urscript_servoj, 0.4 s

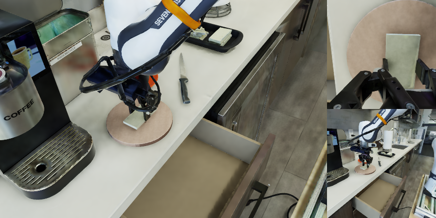R joints 36 16 -17 -123 8 139 99, 534 187 236, -1 2 -100, 100 7 -1, 46. Camera 108 590 790, 47 -56 -68, -79 -61 -5
servoj([0.6287, 0.2790, -0.3022, -2.1530, 0.1346, 2.4300, 1.7200])
rq_move(123)

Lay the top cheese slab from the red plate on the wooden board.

servoj([0.6408, 0.3099, -0.3108, -2.1456, 0.1183, 2.4584, 1.7646])
rq_move(238)
